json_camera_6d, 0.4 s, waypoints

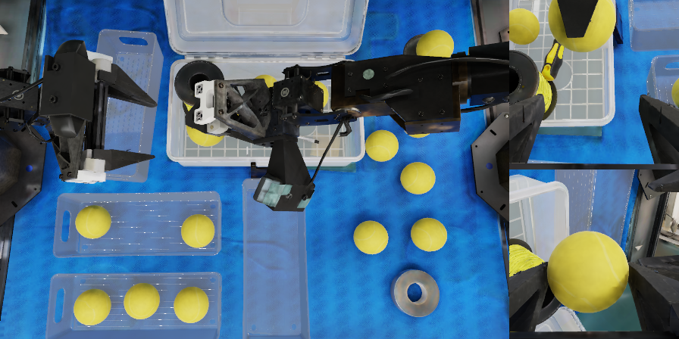R -63 -61 524, -76 9 64, -65 -9 -76, 52. L -141 -53 513, 74 10 67, -1 99 -14, 62. Camera 678, 0 -20 -98
{"right": {"position": [-0.063, -0.061, 0.524], "rotation": [0.007, 0.992, -0.124, -0.647, -0.090, -0.757], "gripper": 0.052}, "left": {"position": [-0.141, -0.053, 0.513], "rotation": [0.674, -0.096, -0.733, -0.010, 0.990, -0.139], "gripper": 0.062}}

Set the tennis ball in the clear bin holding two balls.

{"right": {"position": [-0.071, -0.062, 0.520], "rotation": [0.004, 0.992, -0.125, -0.643, -0.093, -0.760], "gripper": 0.047}, "left": {"position": [-0.079, -0.060, 0.518], "rotation": [0.647, -0.118, -0.754, 0.016, 0.990, -0.141], "gripper": 0.062}}
